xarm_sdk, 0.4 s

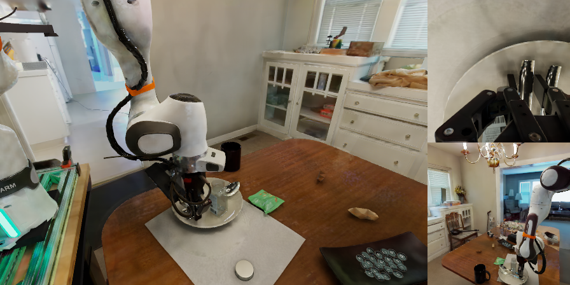R 403 -86 22, -1 0 -100, -26 96 0, 27. Camera 285 -527 485, 34 82 -46, 92 -39 -2
arm.set_servo_cartesian([403.2, -86.4, 22.3, 179.9, -0.4, -164.8])
arm.set_gripper_position(265)

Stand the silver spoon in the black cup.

arm.set_servo_cartesian([402.8, -85.1, 21.2, 179.7, -0.7, -164.8])
arm.set_gripper_position(0)
